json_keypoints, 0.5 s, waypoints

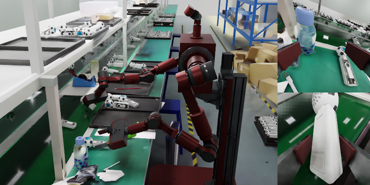R 702 -211 41, 49 -51 -71, -72 -69 0, 50. L 461 421 130, 93 0 -37, 11 -96 27, 92. Camera 73 1705 861, 14 -93 -34, -99 -15 0
{"right": {"points": [643.0, -149.9, 126.3, 727.3, -186.5, 41.5, 676.9, -235.0, 41.2]}, "left": {"points": [349.1, 420.6, 174.0, 467.0, 367.6, 145.2, 454.6, 474.6, 115.0]}}

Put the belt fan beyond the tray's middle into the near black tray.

{"right": {"points": [621.6, -150.0, 139.4, 699.4, -191.8, 57.0, 682.0, -212.8, 55.8]}, "left": {"points": [351.3, 418.9, 175.7, 469.2, 365.9, 147.3, 457.0, 472.9, 117.0]}}
